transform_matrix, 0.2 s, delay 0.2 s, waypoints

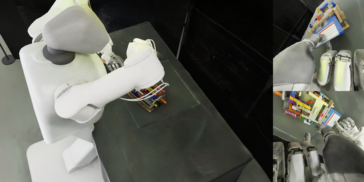R 427 5 212, -7 -8 -99, -100 -5 8, 24, tips -48 -79 197, -45 -110 197, -27 -77 97, -8 -80 92, 11 -86 81. L 365 138 69, 15 -99 -8, -10 6 -99, 4, tips -42 86 190, -44 98 189, -27 78 98, -5 79 94, 13 85 84. Camera -59 -776 1223, 29 53 -80, 89 -46 1
right matrix: 0.057 -0.996 -0.073 0.427 -0.995 -0.051 -0.081 0.005 0.077 0.077 -0.994 0.212; gripper: 0.024; thumb: -0.048 -0.079 0.197; index: -0.045 -0.110 0.197; middle: -0.027 -0.077 0.097; ring: -0.008 -0.080 0.092; little: 0.011 -0.086 0.081
left matrix: -0.984 -0.096 0.151 0.365 -0.157 0.064 -0.986 0.138 0.085 -0.993 -0.078 0.069; gripper: 0.004; thumb: -0.042 0.086 0.190; index: -0.044 0.098 0.189; middle: -0.027 0.078 0.098; ring: -0.005 0.079 0.094; little: 0.013 0.085 0.084

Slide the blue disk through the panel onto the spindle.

right matrix: 0.068 -0.996 -0.060 0.427 -0.995 -0.063 -0.077 0.005 0.073 0.065 -0.995 0.211; gripper: 0.027; thumb: -0.048 -0.080 0.197; index: -0.044 -0.109 0.196; ring: -0.008 -0.079 0.092
left matrix: -0.985 -0.086 0.152 0.367 -0.158 0.064 -0.985 0.133 0.075 -0.994 -0.077 0.069; gripper: 0.000
